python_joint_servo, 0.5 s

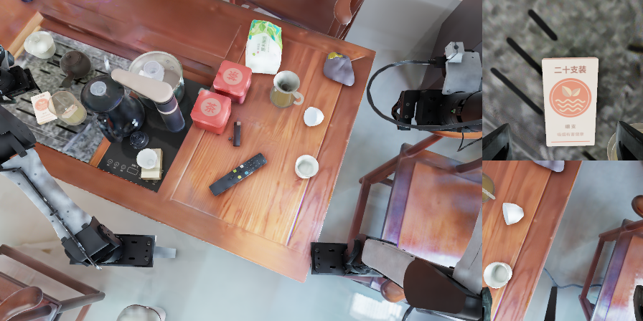R joints -12 77 99 -85 -5 -12, 273 -353 316, 47 0 -88, 2 -100 2, 98. L joints 38 147 135 -69 2 10, 425 633 40, 15 8 -99, 46 -89 0, 72. Camera -6 -11 819, 31 0 -95, 4 -100 1
right.servo_j([-0.216, 1.341, 1.723, -1.475, -0.093, -0.217])
right.gripper.move(0.098)
left.servo_j([0.656, 2.567, 2.364, -1.200, 0.032, 0.177])
left.gripper.move(0.072)

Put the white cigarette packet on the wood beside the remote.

left.servo_j([0.649, 2.600, 2.348, -1.184, 0.027, 0.163])
